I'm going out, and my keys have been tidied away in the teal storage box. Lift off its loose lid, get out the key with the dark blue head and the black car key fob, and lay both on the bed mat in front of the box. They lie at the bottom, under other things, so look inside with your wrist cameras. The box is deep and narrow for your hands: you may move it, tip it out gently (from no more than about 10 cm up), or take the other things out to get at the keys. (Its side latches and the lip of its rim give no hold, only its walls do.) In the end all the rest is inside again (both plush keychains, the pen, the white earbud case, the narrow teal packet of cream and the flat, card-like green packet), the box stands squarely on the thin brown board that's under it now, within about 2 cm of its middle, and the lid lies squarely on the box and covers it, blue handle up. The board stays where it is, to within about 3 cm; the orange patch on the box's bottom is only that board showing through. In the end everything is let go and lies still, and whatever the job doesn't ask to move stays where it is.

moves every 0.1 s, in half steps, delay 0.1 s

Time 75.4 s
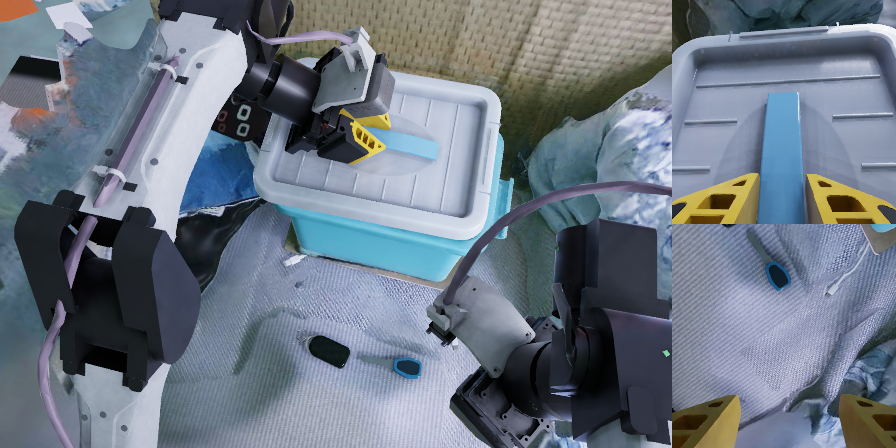C563 R535634278486597518572498570050 L512623342583554489477515404022

L521522503500506500490
L516528502
L516530500496504503490
L514528500
L512526498
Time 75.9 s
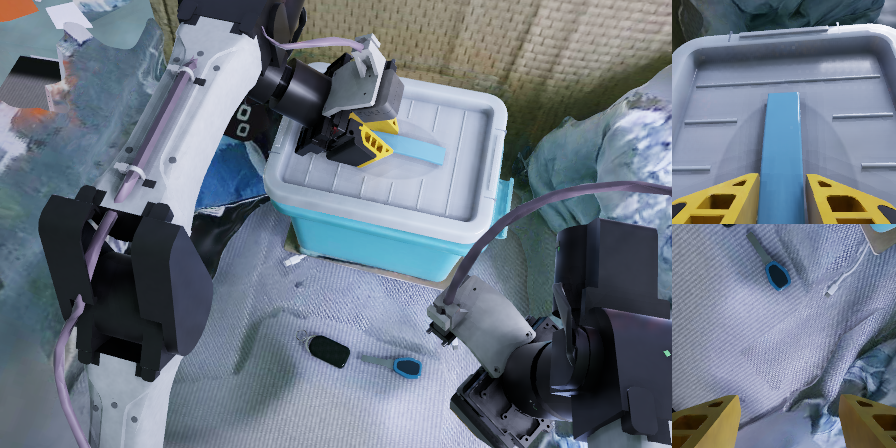C563 R535634278486597518572498570050 L514626343583554487476514404022

L512528498
L510532497494502503490
L509536495492502503490
L510534497494502503490
L510532497494502503490
